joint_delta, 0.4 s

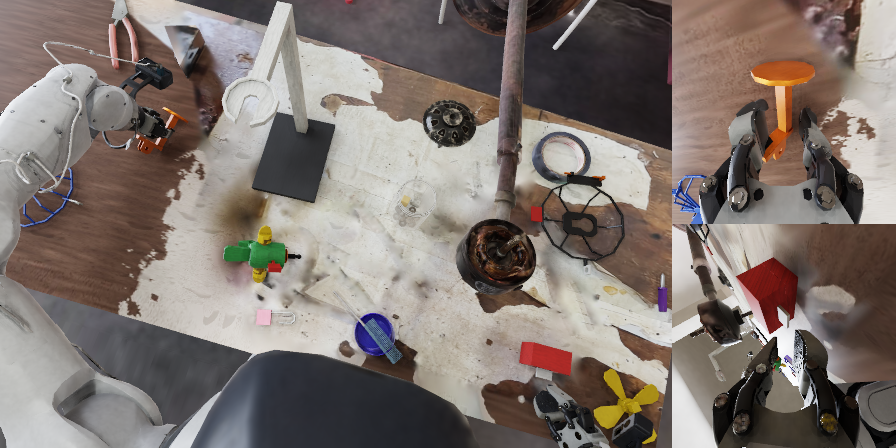R joints -42 47 -10 -128 86 -20 32, 201 -418 50, 72 38 -58, -63 1 -78, 17. L joints 146 41 -116 -61 -26 -19 -42, 540 515 45, 32 2 -95, -24 -96 -10, 33. Camera 203 4 833, 27 7 -96, 26 -97 0

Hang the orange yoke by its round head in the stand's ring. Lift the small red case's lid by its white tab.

R505454511518498509470499 L550517492535492491519467
